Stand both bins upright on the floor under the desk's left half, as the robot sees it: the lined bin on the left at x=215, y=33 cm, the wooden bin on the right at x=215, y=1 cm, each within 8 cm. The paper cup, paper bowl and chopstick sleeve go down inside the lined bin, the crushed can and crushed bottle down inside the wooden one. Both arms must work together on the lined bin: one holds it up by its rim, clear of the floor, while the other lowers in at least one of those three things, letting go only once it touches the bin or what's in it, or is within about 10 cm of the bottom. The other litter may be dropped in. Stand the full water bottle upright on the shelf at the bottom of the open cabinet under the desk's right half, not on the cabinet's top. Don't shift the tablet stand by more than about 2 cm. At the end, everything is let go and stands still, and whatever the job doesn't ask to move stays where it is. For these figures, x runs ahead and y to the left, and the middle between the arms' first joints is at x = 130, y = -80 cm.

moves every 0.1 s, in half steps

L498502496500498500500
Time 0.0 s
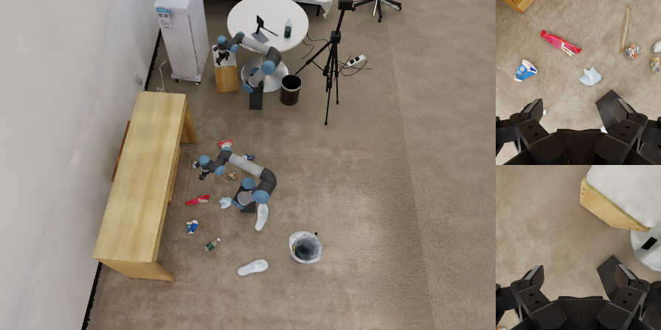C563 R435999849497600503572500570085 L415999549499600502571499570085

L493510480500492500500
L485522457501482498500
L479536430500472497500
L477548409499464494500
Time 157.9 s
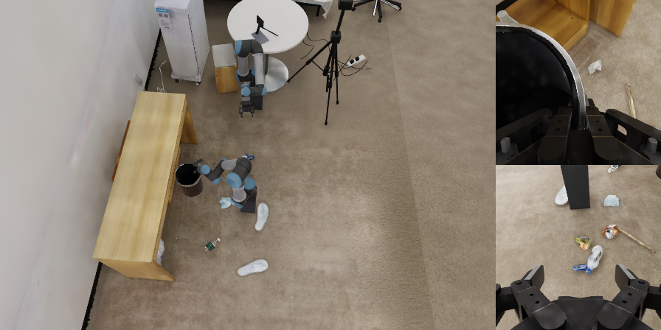C563 R493999717507570429401512503085 L385999582463583542578503562008

L440442250503452520492
L465444254500454520492
L489448271499458519492
L508454303498462516492
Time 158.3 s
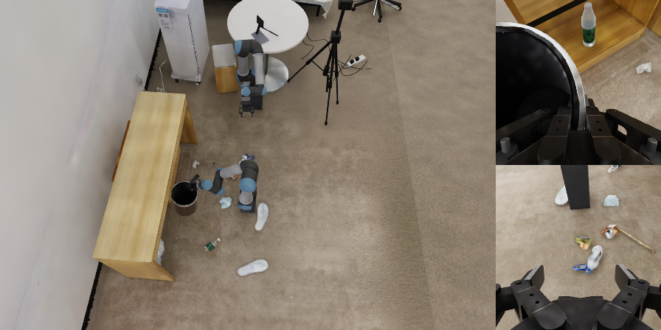C563 R493999717507570429401512503085 L379999539444577529557511582008

L515462347499470512492
L514474406498482509492
L506486458499494504492
L500492490
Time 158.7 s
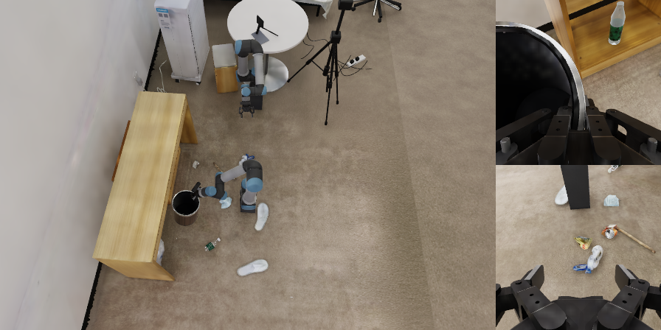C563 R493999717507570429401512503085 L381999523438575522547514587008

L498494499
L498494499
L498494499
L498494499
L498494499
L498496499
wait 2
L490498500
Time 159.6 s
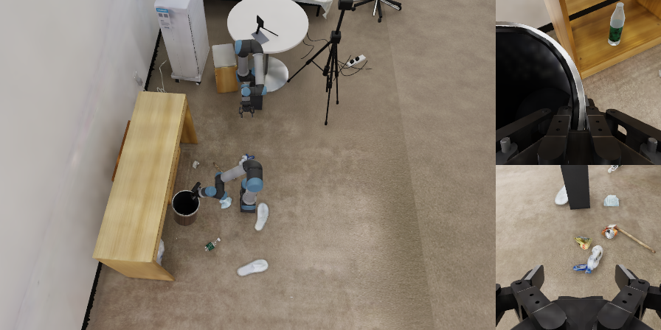C563 R493999717507570429401512503085 L381999523437575522547514587008

L467502501498502499492
L432510502497504498492
L396524500495506494492
L366540501495508494492
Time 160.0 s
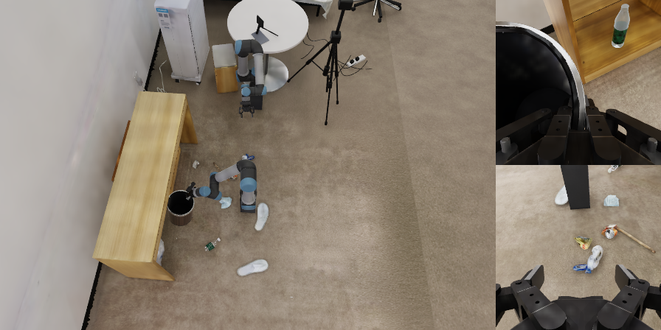C563 R493999716507570429401512503085 L367999523439576522550515586008

L344560500493510492492
L331584500493510492492
L326608501493512490492
L328632501493512490492
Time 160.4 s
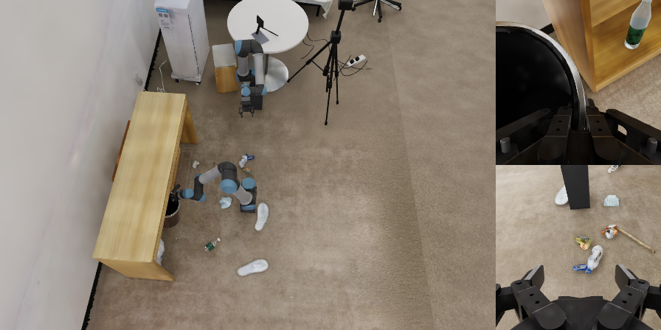C563 R493999716507570429401512503085 L336999522444580523556516581008

L338650500493512490492
L356664501493512490492
L378668500494512491492
L401662499494510491492
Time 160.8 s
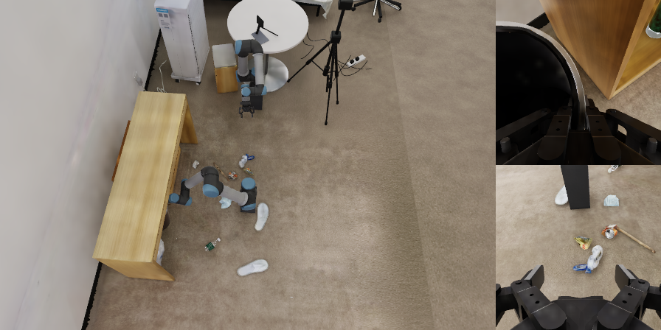C563 R493999716507570429401512503085 L310999522450583523563517576008

L426644500496508492492
L450616501498506493492
L473580503499504494492
L492542501
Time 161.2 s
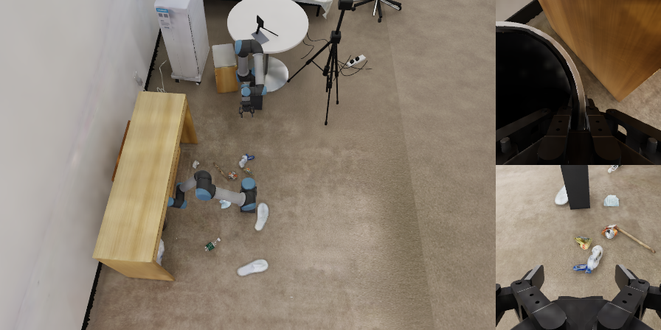C563 R493999716507570429401512503085 L301999522453585524566516574008

L500520500
L504514501
L504512501
L504512501
L504512501
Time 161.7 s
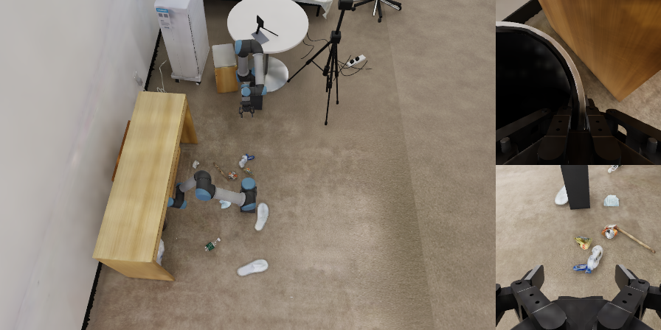C563 R493999716507570429401512503085 L301999522453585524566516574008

L504510501
L502506501
L502504501
L502504501
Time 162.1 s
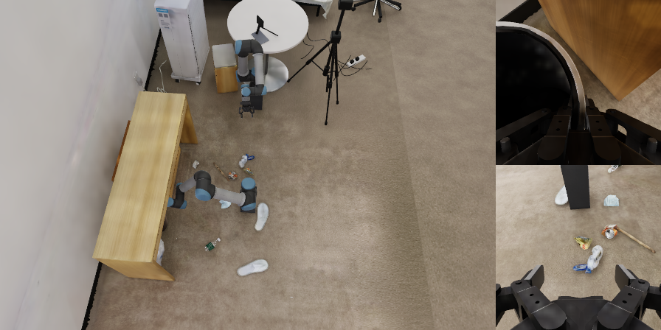C563 R493999716507570429401512503085 L301999522454585524566515574008

L502504501
L500506500
L500506500
L500506500
L499504502
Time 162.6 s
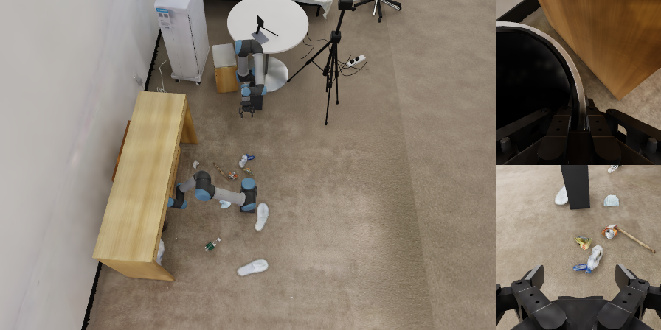C563 R493999716507570429401512503085 L301999522454585524566515574008

L499506502
L500506500
L498504499
L498504499
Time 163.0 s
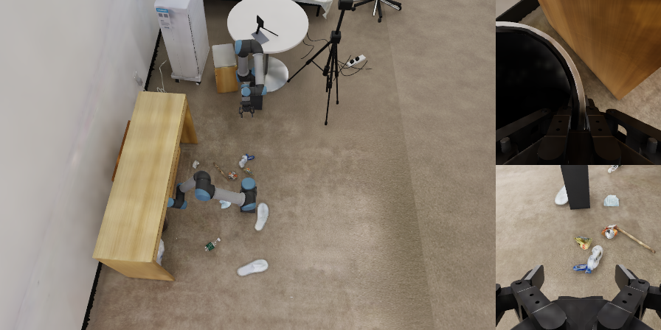C563 R493999716507570429401512503085 L301999522454585524566515574008

L498504499
L498504499
L498506499
L500508500
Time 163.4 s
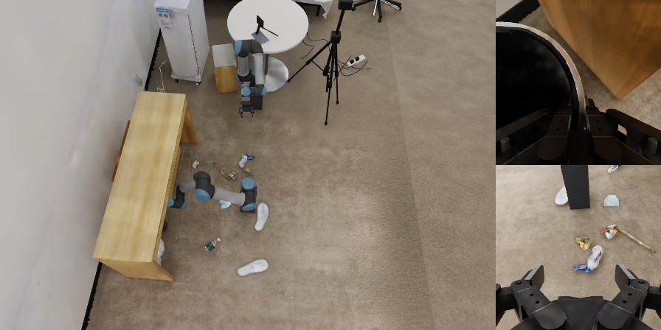C563 R493999716507570429401512503085 L301999522454585524566515574008

L500510500
L500500500
hold
hold
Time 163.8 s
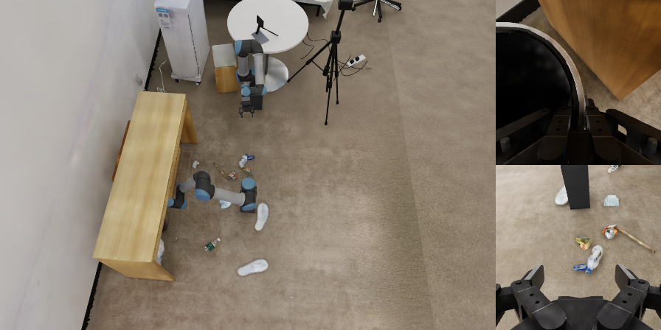C563 R493999716507570429401512503085 L301999522453585524566515574008

hold
hold
L500500500500500500540
L500500500500500500540
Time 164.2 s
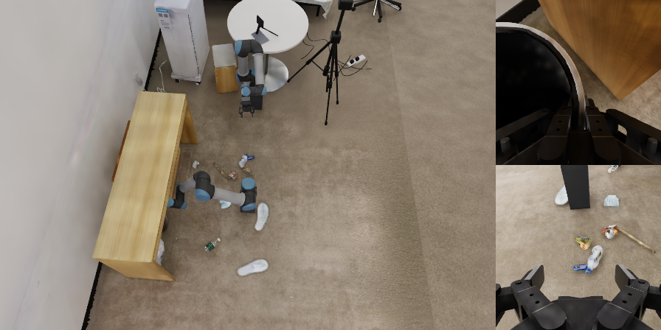C563 R493999716507570429401512503085 L301999522453585524566515574008

L500500500500500500540
L500500500500500500540
L500456500500500500540
L500414500500500500540
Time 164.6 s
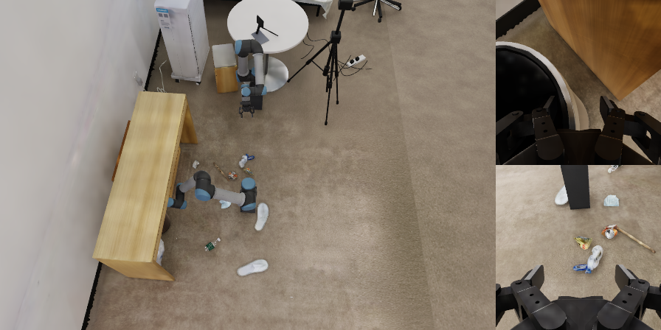C563 R493999716507570429401512503085 L301999522454585524566515574053

L500380500500500500533
L500380500502500501521
L500422500500500503510
L502462501
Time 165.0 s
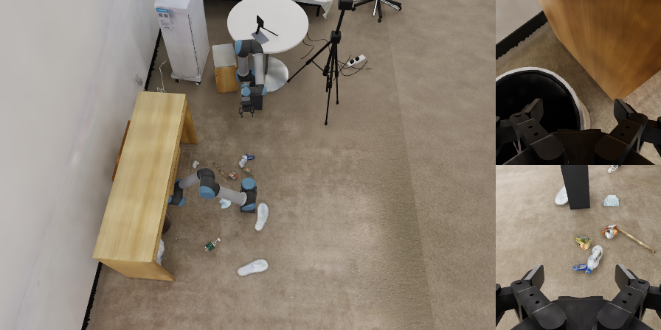C563 R493999716507570429401512503085 L301999522453585524566516574085

L503494500
L503494500
L500494500
L500494500
L500496500
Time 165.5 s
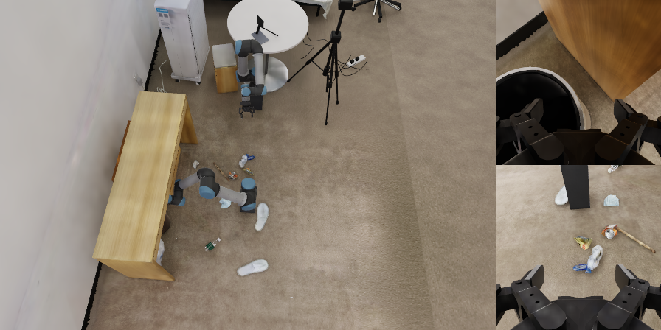C563 R493999716507570429401512503085 L301999522453585524566516574085

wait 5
L512500507502498497500
L544504525504492491500
L588510549510482483500
L630514570515474476500
